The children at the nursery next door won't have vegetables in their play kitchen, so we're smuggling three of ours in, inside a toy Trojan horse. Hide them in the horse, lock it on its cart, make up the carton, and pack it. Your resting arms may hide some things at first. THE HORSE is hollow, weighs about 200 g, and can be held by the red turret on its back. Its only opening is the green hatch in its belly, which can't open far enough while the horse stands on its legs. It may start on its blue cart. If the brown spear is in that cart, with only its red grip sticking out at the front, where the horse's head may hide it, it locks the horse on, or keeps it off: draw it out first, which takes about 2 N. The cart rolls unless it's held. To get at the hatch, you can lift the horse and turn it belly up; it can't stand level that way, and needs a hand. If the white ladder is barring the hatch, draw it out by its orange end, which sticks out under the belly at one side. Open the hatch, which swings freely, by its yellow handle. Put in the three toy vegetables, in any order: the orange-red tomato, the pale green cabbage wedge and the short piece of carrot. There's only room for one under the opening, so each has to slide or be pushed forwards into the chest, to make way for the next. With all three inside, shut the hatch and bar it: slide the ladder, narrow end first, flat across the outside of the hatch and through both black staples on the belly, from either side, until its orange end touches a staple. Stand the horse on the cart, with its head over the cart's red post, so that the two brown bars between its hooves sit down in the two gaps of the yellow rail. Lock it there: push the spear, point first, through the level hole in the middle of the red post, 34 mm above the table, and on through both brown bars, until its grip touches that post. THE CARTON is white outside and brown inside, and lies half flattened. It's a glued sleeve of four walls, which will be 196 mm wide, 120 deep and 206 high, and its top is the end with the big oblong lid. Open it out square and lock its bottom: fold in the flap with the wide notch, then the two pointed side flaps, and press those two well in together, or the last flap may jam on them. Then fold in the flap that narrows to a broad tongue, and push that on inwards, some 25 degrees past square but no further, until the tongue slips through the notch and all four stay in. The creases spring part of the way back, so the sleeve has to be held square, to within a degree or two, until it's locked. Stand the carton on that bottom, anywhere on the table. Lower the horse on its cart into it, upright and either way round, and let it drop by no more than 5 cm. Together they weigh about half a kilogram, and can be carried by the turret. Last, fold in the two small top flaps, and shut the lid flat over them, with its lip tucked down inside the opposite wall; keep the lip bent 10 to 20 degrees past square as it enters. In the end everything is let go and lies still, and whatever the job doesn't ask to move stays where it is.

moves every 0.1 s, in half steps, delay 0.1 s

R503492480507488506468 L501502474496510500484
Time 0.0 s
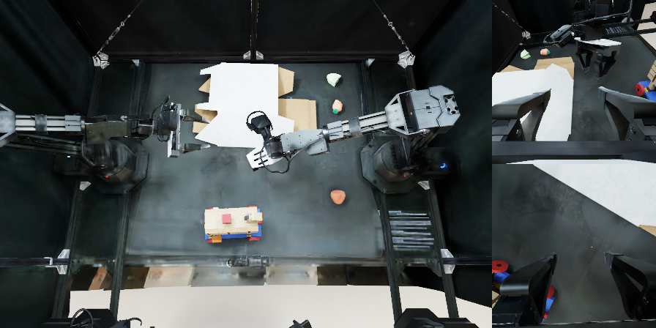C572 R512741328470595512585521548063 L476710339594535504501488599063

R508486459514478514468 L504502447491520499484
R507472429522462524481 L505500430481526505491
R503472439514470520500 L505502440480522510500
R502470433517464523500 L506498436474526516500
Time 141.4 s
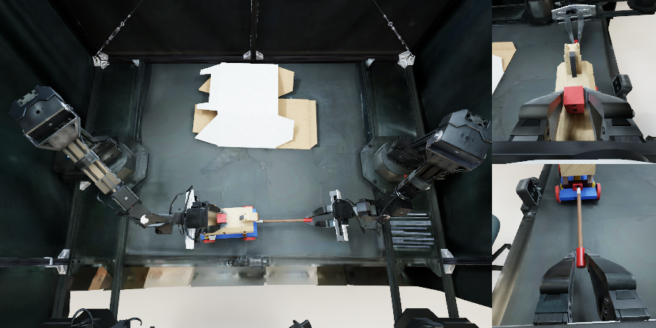C572 R549746280411544494494502600010 L490719279585553506497493600022

R490508508 L492534495503502507490
R497506508 L492532495501502508490
R499506509 L492532497503502507490
R499506509 L492532495503502507490
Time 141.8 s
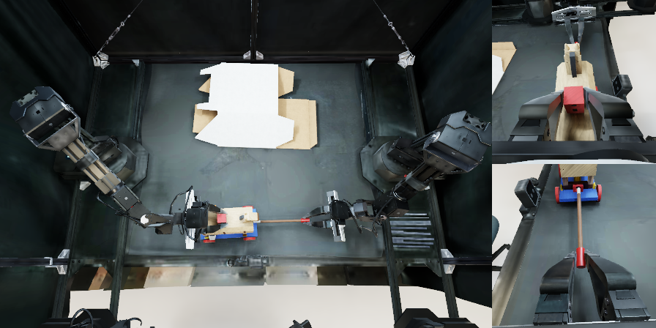C572 R547747280411544494494501600010 L490719279585552506497493600022

R499506509 L492532495503502507490
R500506511 L493532494501502508490
R500504511 L493532494501502508490
R500506511 L492532495503502507490
R500506511 L492534495503502507490
R500506511 L492534495503502507490
R500504511 L492532495501502508490
R500506511 L493530492501502508490
R501504508 L492532495501502508490
R501504508 L492532495503502507490
R501504508 L492532495501502508490
R503504507 L492534495501502508490
R501504508 L492532495503502507490
R501504508 L492532495501502508490
R501504508 L492532495501502508490
R501504508 L492532495501502508490
R501504508 L493530494501502508490
R501504508 L492532495503502507490
R501504508 L492532495501502508490
R501504508 L492532495501502508490
R501504508 L492534495501502508490
R502504506 L492532495501502508490
R502504506 L493530494503502507490
R502504506 L493532492503502507490
R502502506 L492532495503502507490
R502502506 L492532495501502508490
R500506504502498499491 L492532495501502508490
R496510506501496497491 L492532495503502507490
R498510505 L492532495501502508490
R501508508 L492534495501502508490
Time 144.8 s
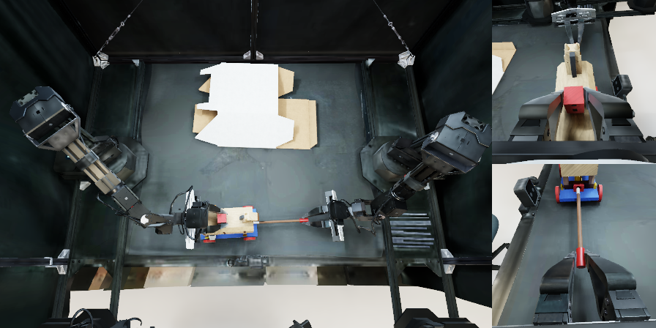C572 R546748280411545493492501600010 L490719279585552506497493600022

R505508507 L492532495501502508490
R505506507 L492532495503502507490
R505506507 L492532495501502508490
R505506507 L492532495503502507490
R505504507 L492532495503502507490
R505504507 L492532497501500508490
R505506507 L492532495501502508490
R505504507 L492532495503502507490
R505504507 L492532495503502507490
R505504507 L492532497501500508490
R503504507 L492532497501500508490
R505504507 L492532495501502508490
R504504505 L492532497503502507490
R505506507 L492532495503502507490
R504504505 L491532493501502508490
R506504504 L492534495503502507490
R505504507 L492532495501502508490
R505504507 L493530494501502508490
R502504506 L493530494501502508490
R505506507 L492532495501502508490
R505504507 L492532495501502508490
R505504507 L492532495501500508490
R505504507 L492532495501502508490
R500506506 L492532497503502507490
R494506507501502497491 L492532495503502507490
R489506506 L492532495501502508490
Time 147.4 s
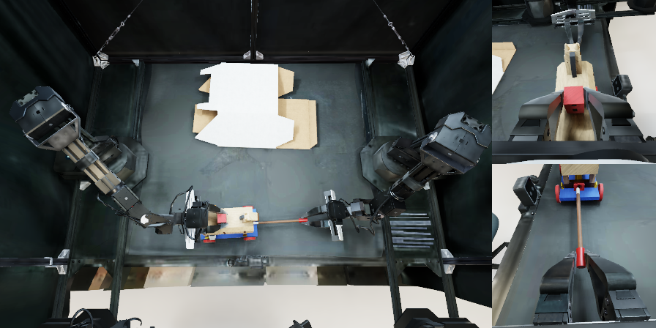C572 R546748281411546493492501600010 L490719279585552506497493600022

R486502503 L492532495501502508490
R484500497 L492532495501502508490
R483498496 L493530494501502508490
R482498498 L492532495503502507490
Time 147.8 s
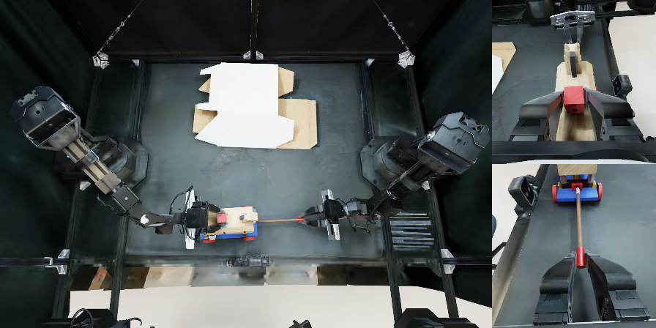C572 R543748281411546493493501600010 L490719279585552506497493600022

R485500499 L492532495503500507490
R485500499 L492532495501502508490
R482498498 L492532495501502508490
R485500499 L492534497501500508490
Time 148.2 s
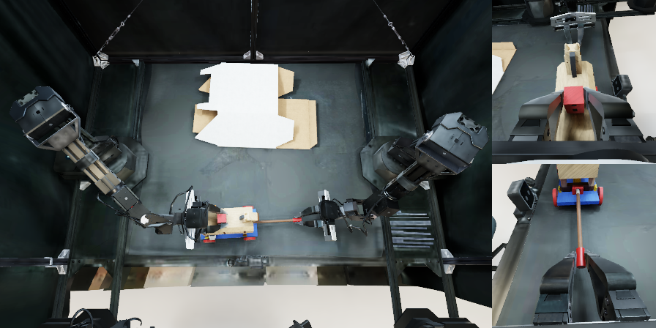C572 R540748280412546493493501600010 L490719279585552506497493600022

R485498499 L492532495503502507490
R482498498 L492532495503502507490
R484498497 L492532495501502508490
R491498499 L492534495501502508490
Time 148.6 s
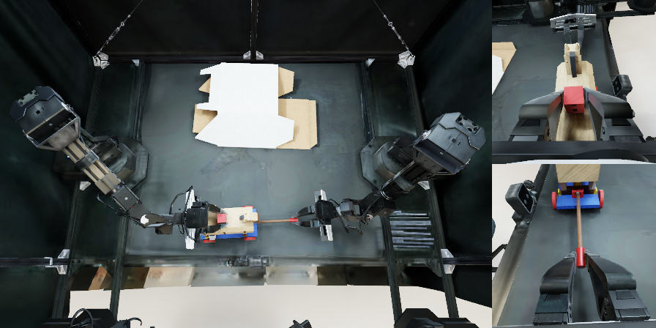C572 R538748280412546493493501600010 L490719279585552506497493600022

L492532495501502508490
L492534495503502507490
R497498497 L493530494503502507490
L493532492501502508490
L492532495501502508490
